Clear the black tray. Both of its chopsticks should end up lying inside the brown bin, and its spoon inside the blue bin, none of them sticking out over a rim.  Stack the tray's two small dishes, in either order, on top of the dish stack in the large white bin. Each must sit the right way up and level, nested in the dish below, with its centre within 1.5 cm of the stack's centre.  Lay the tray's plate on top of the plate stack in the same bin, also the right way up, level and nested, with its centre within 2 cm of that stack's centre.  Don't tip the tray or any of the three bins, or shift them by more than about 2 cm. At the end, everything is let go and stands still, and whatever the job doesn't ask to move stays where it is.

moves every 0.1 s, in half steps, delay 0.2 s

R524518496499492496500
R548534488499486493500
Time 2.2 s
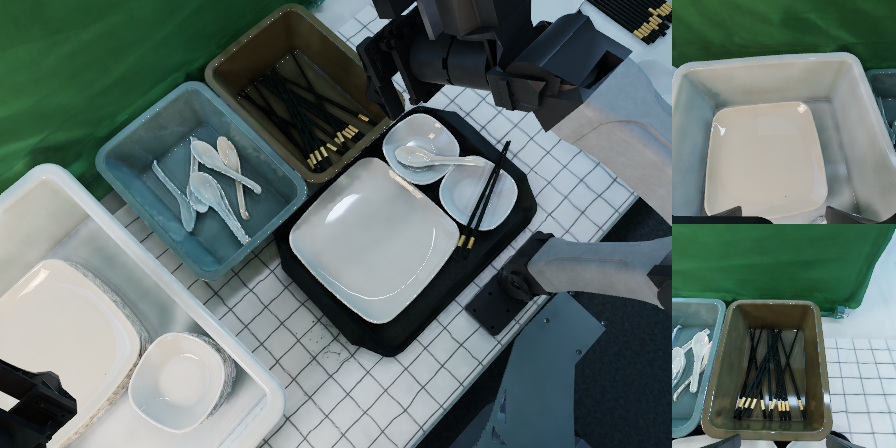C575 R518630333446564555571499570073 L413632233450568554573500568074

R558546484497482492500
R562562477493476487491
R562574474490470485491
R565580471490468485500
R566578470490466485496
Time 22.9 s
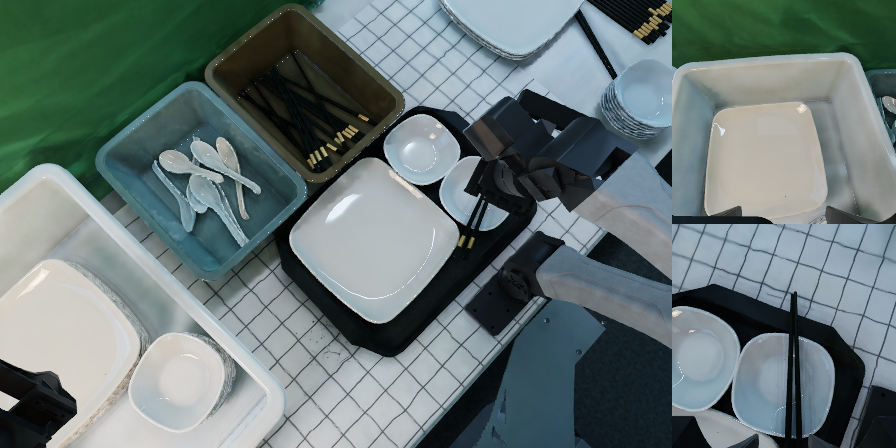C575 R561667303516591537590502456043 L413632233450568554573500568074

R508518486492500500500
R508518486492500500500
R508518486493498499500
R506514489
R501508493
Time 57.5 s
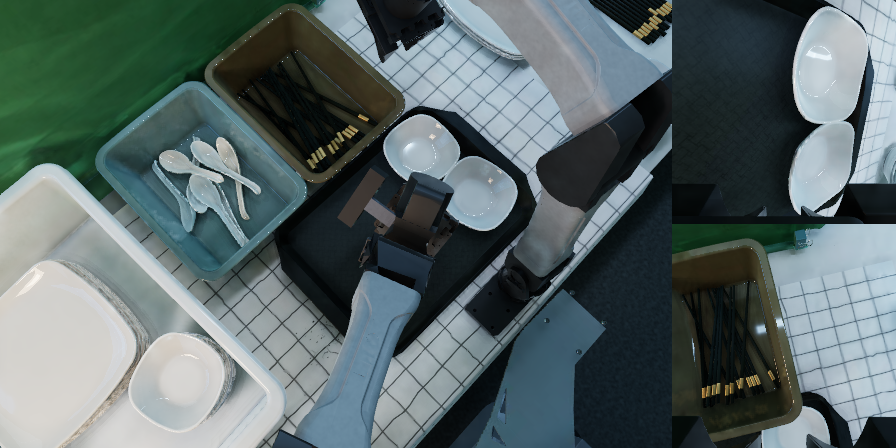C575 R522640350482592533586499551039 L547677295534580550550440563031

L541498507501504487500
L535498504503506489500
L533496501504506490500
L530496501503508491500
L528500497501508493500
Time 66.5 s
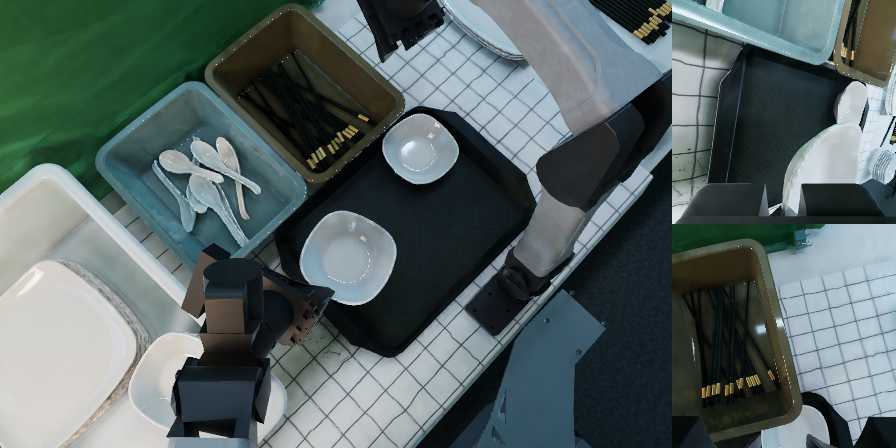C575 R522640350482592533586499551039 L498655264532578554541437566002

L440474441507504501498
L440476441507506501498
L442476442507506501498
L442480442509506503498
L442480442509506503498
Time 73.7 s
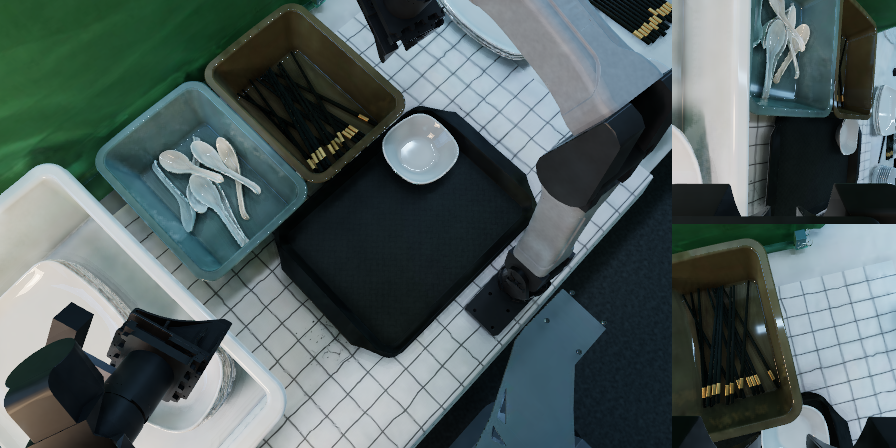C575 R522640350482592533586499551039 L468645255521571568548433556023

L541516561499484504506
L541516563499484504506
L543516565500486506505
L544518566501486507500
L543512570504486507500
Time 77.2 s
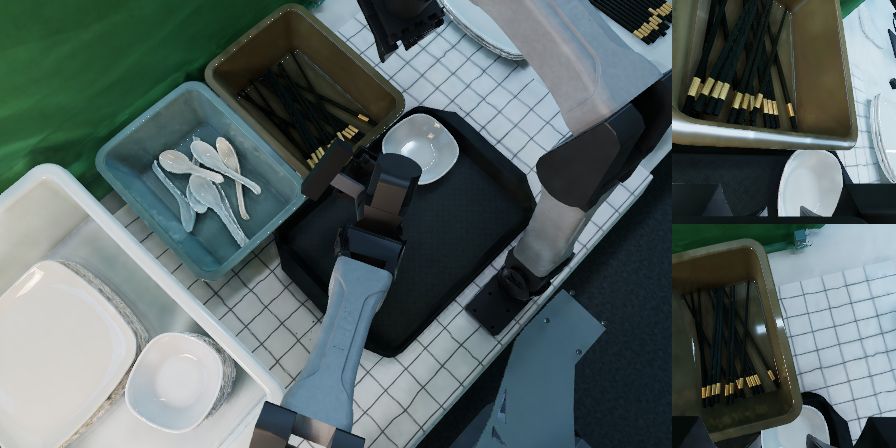C575 R522640350482592533586499551039 L523676319498562579557436552029

L509494511
L510494510
L507496507
L506500503
hold
hold
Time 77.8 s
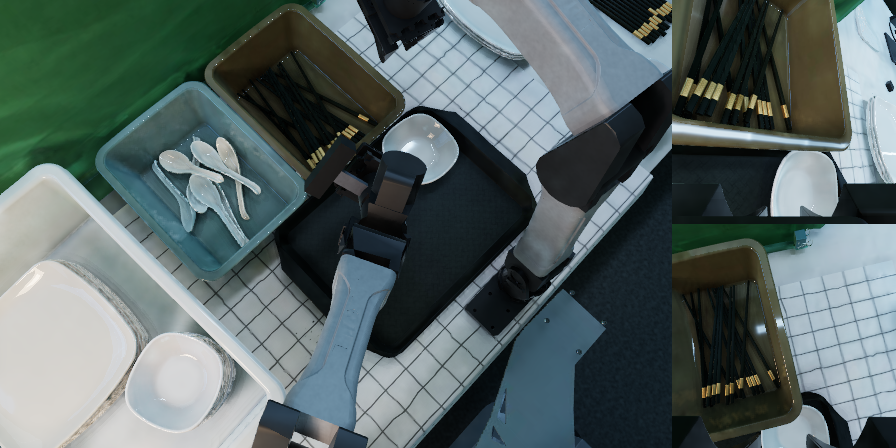C575 R522640350482592533586499551039 L525675320498561579556435551029

hold
hold
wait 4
L503510506
L507520510
L510532513500502500500
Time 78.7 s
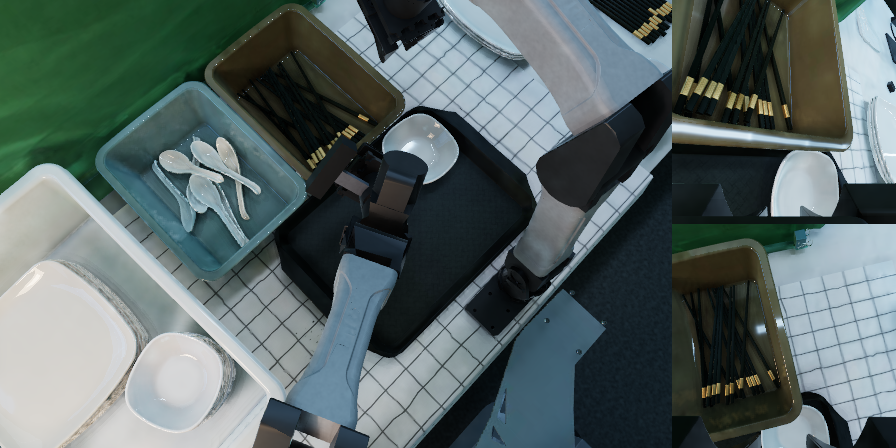C575 R522640350482592533586499551039 L525676321497561579556435552029

L513538513
L513526510
L513516510
L513506510
L511506511
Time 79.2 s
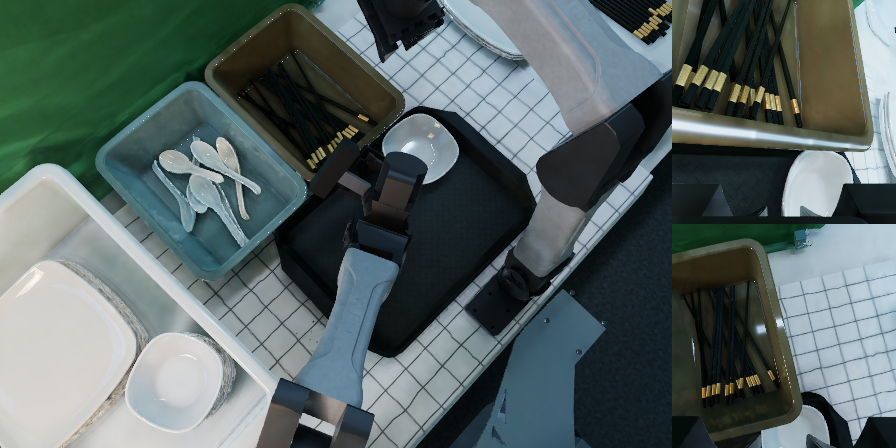C575 R522640350482592533586499551039 L526683322497563578557437553029

L510510510
L510514510
L509514508
L509512508
L507504507
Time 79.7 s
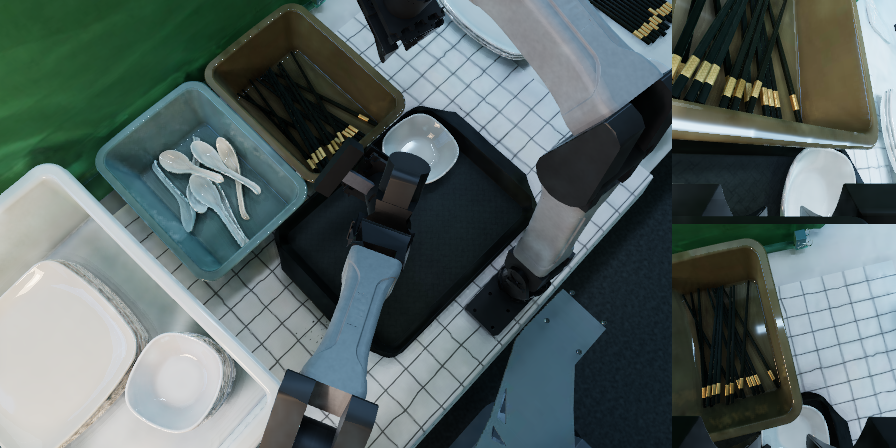C575 R522640350482592533586499551039 L527685324497562578557436552029

L506500506
L504496504
L503494506
L503496506
L503496506
hold
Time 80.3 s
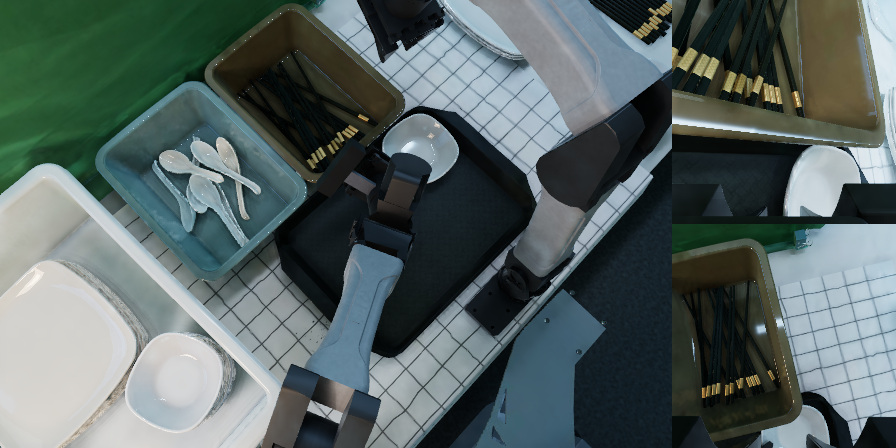C575 R522640350482592533586499551039 L528687324497562579557436552029

hold
hold
hold
hold
L500500500500500500471
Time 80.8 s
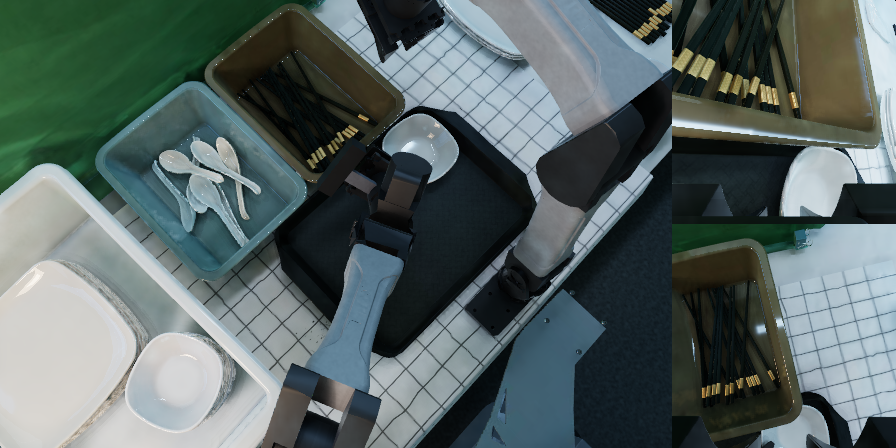C575 R522640350482592533586499551039 L528687325498561579556435551029

L500498500500500500471
L500498500500500500485
hold
hold
hold
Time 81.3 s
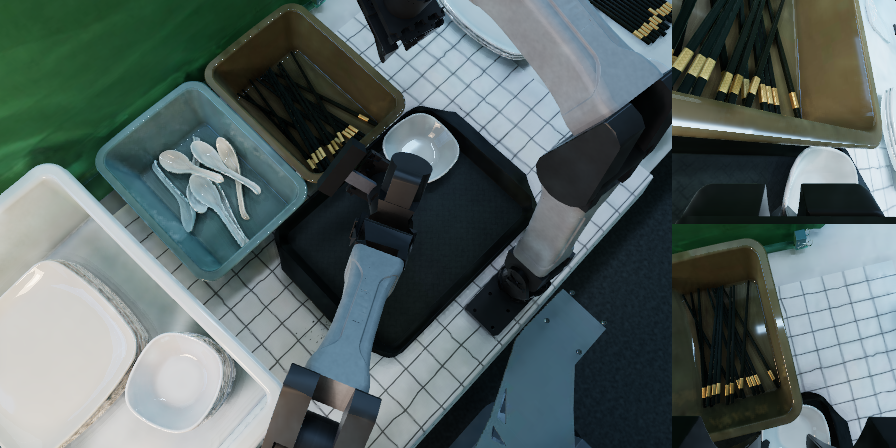C575 R522640350482592533586499551039 L528687325498561579556435552002

L501482496
L501466493
L507436479
L511408466
L511384457
L514366457508502497498
L505384469510500496498
L497414480510498496499
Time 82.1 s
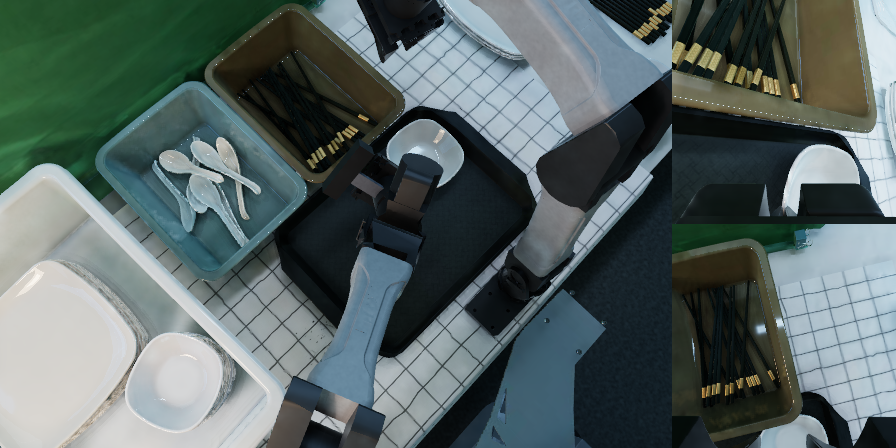C575 R522640350482592533586499551039 L530682320497565576558439554002

L490452485506498497499
L487474485
L489474486
L490468487
L491464492
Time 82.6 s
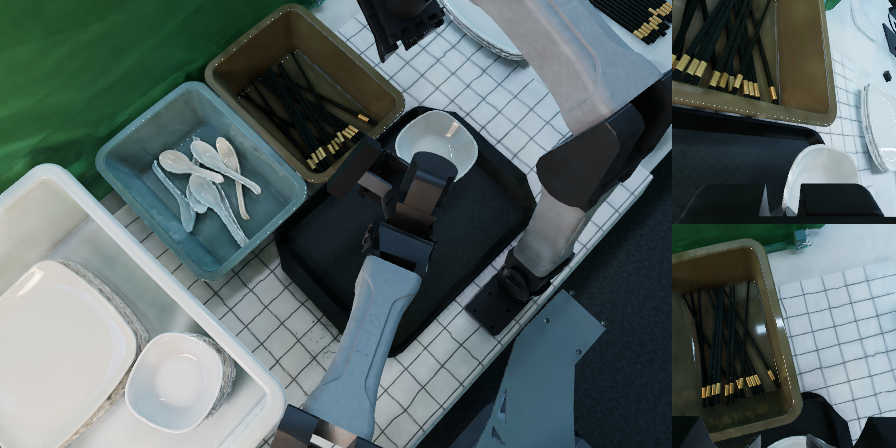C575 R522640350482592533586499551039 L532674318498562578558437552002

L496466496
L499474499
L499492499
L497508497
L499514499
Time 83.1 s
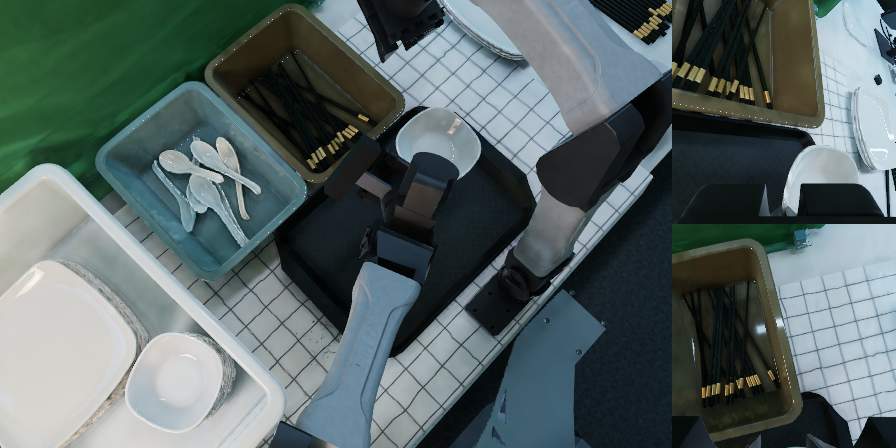C575 R522640350482592533586499551039 L532668317499560580557435550002

L499512499
L500508500
L500508500
L499508501
L499508501
L500506500
L500506500
L489504489
L477500478499498501499
L457486461500496500498
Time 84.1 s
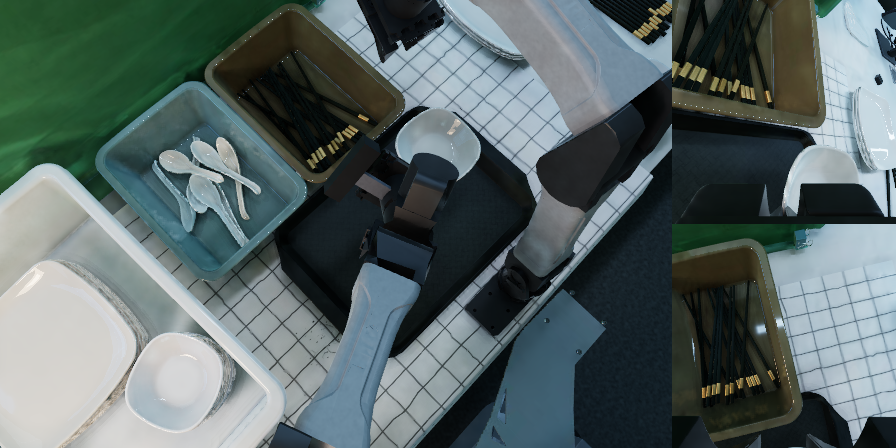C575 R522640350482592533586499551039 L531669317498561579557435551002

L446456455506494497498
L439432459510492496499
L439426459511492494498
L439436457510492496498
L439454451506492497499
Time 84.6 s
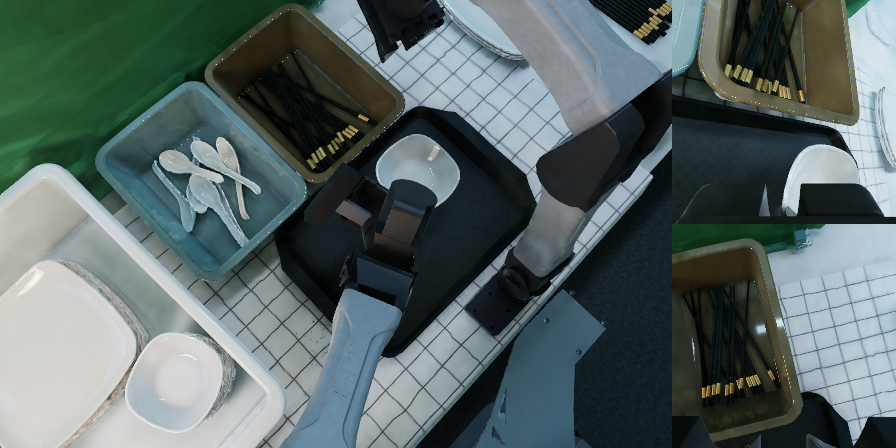C575 R522640350482592533586499551039 L521669305495563577556438555002

L440462449504492499498
L437462450504492499499
L439460451506492497499
L437456450507492499499
L439458448507494499498
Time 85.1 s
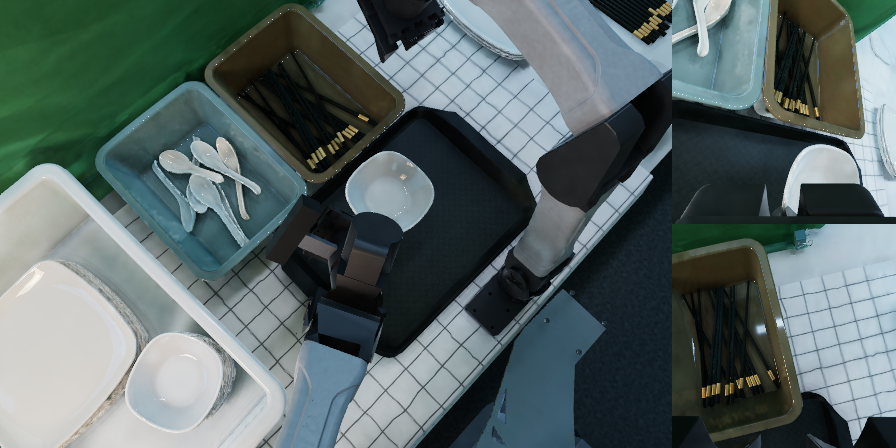C575 R522640350482592533586499551039 L509664293490564577553438558002

L442462448504494499499
L440466447504496499499
L440470444503496500498
L443474441
L446474441500500500499
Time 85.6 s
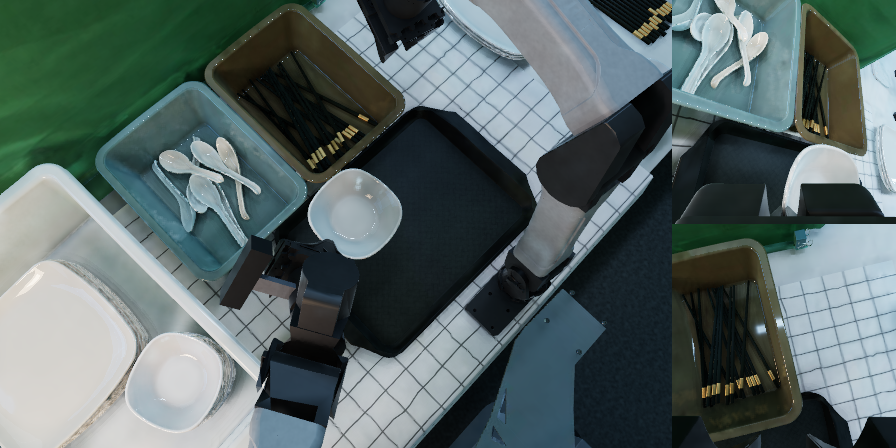C575 R522640350482592533586499551039 L497657283486562578549436560002

L447474442500500500499
L449476444500500500499
L447478442500500500498
L447480442500500500498
L449482441
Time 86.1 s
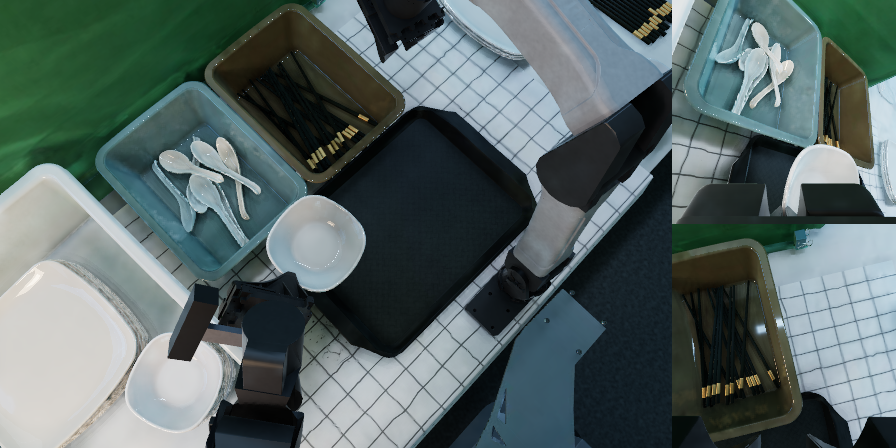C575 R522640350482592533586499551039 L483652270481561577545436562002

L450482442500502500498
L450486442499502501498
L453486442499502501498
L452490441
L452492441499504501499
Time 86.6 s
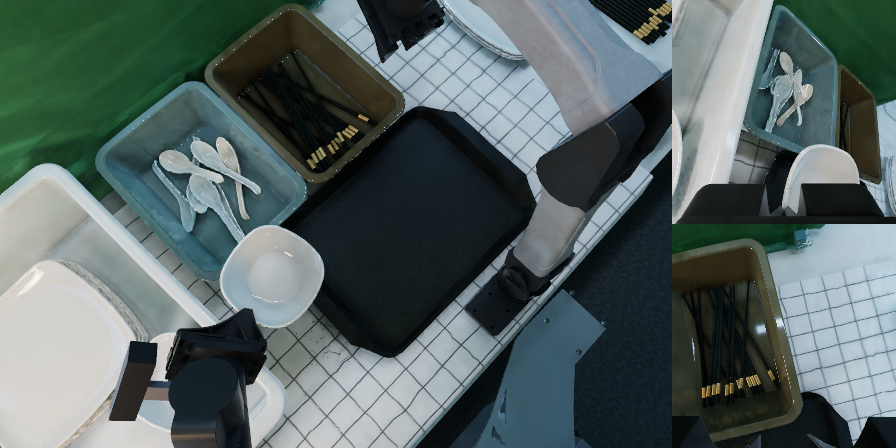C575 R522640350482592533586499551039 L470648257476561575541436565002

L453494442499504501498
L456496442
L456498442499506501498
L459500445497508500499
L460502447497508500498
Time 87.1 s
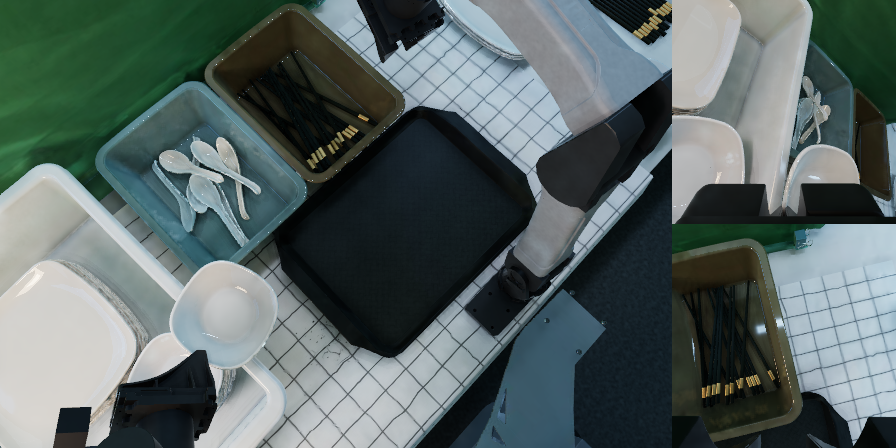C575 R522640350482592533586499551039 L456646244470561574537436568002

L459504445499510501499
L464506451500512500498
L467512454500512500498
L467518454500514500499
L467522451499512501498
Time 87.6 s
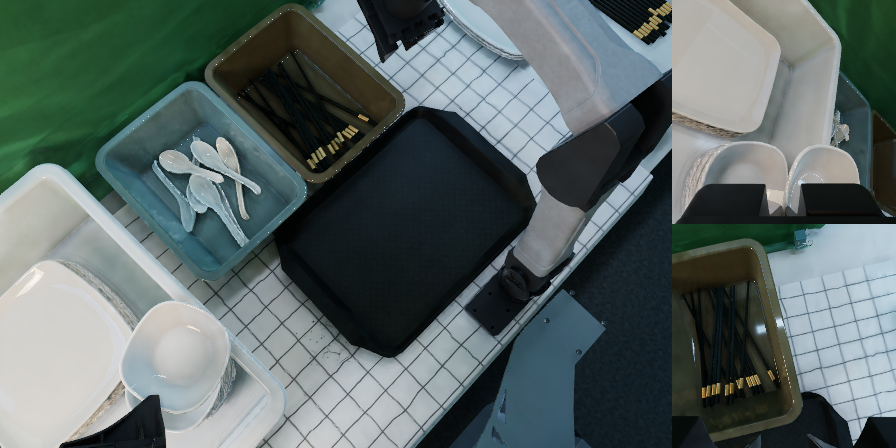C575 R522640350482592533586499551039 L443646231465562571532437571002

L481534468501514501498
L498542487501518501498
L508538500503518500498
L507532504503514500499
L504526504504510501499
